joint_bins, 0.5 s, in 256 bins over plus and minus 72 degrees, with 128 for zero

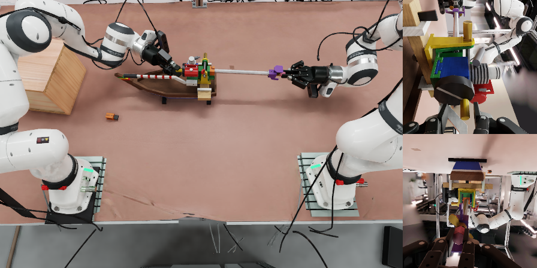R joints -14 27 -3 -141 77 84 12, 390 -356 161, 4 100 3, -100 4 3, 17. L joints 10 55 -33 -99 -55 94 51, 407 97 172, -63 -78 4, 2 4 100, 40. Camera -225 8 1027, 37 -1 -93, -2 -100 0

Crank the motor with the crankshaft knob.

128 128 128 128 128 128 128 0 128 127 128 128 128 128 127 86
